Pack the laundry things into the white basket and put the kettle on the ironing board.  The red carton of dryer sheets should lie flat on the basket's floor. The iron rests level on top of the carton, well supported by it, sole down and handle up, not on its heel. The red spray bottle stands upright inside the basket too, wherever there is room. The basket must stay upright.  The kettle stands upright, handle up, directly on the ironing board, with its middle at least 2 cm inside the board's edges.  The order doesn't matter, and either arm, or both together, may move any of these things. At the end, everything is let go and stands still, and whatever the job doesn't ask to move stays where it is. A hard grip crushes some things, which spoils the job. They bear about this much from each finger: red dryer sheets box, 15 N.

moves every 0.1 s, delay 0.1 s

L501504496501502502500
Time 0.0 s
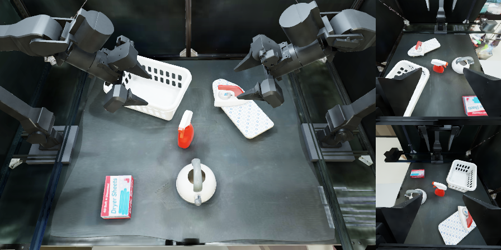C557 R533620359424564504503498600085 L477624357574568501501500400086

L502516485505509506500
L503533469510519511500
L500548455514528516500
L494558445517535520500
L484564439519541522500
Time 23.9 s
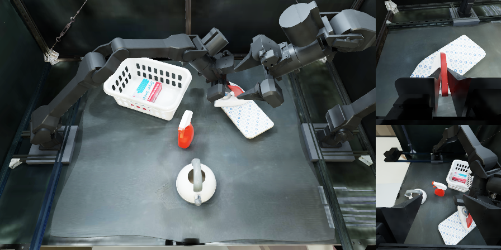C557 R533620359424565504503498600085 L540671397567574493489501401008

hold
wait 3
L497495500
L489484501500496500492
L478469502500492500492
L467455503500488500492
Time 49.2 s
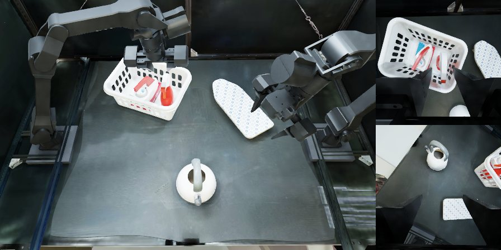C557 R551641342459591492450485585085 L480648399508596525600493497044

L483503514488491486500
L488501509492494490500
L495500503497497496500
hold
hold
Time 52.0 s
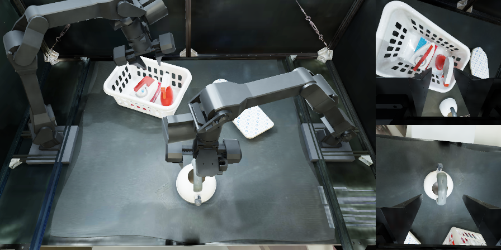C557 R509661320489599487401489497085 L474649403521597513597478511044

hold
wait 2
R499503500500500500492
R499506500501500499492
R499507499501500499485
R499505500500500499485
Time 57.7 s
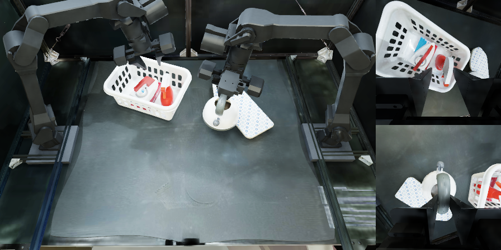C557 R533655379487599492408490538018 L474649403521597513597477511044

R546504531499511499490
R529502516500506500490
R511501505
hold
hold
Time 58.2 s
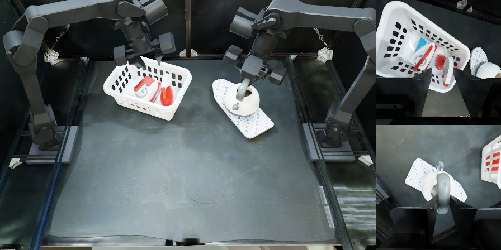C557 R549655390486599494414491550018 L474649403521597513597477511044

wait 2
R501502500
R501504499
R501505499
R500504498500500501490
R500503499
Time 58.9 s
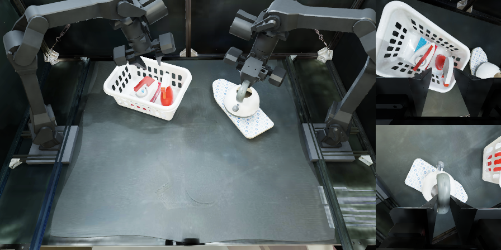C557 R550656390486599493414491550018 L474649403521597513597477511044

R500504500
R501505500
R500504500
R499504500
R500504500
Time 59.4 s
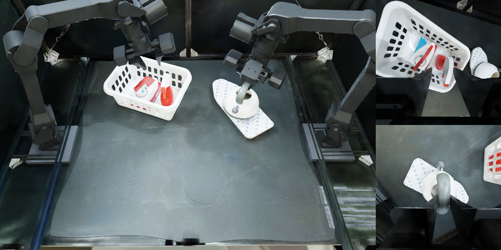C557 R550658389485599493414490550018 L474649403521597513597477511044

R500504500
hold
hold
hold
hold
R500501500500500500529
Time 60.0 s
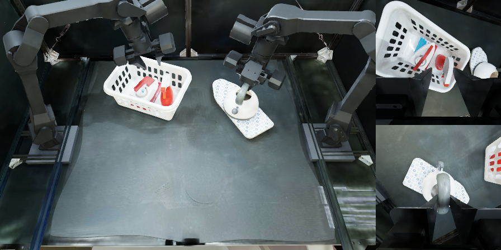C557 R550659389485599493414490550018 L474649403521597513597477511044

R500500500501500500529
R500500500501500500523
hold
hold
hold
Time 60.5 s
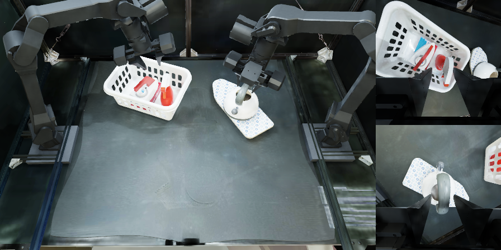C557 R550660389485599494414490550046 L474649403521597513597477511044

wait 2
R501494501
R501488501
R501484501
R502485500
R501489500
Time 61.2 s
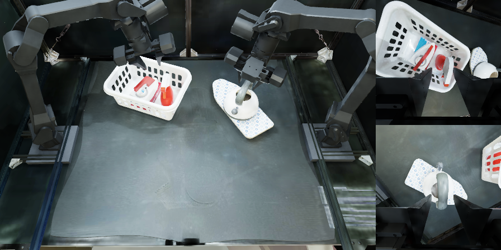C557 R550655390485599494414490550046 L474649403521597513597477511044

R501490500
R501487500
R501485501
R502485500
R501490500
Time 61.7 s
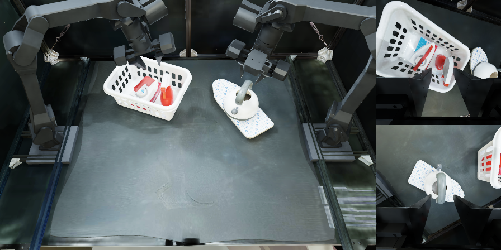C557 R550649390484599494414489550046 L474649403521597513597477511044

R500496500
hold
hold
hold
hold
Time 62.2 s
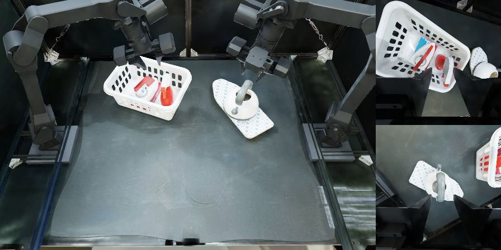C557 R550647390484599494414489550046 L474649403521597513597477511044

hold
hold
hold
hold
hold
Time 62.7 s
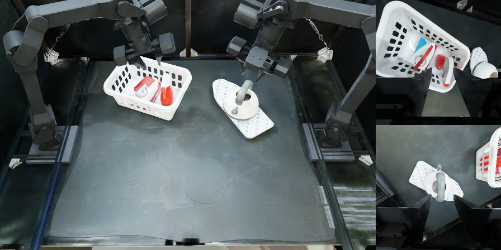C557 R550647390484599494414489550046 L474649403521597513597477511044

hold
hold
hold
hold
hold
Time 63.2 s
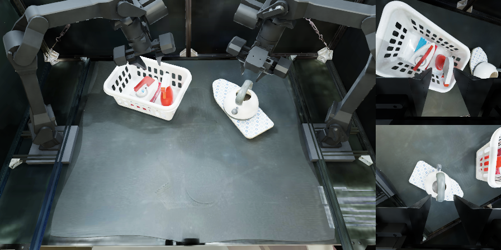C557 R550647390485599494414489550046 L474649403521597513597477511044

done
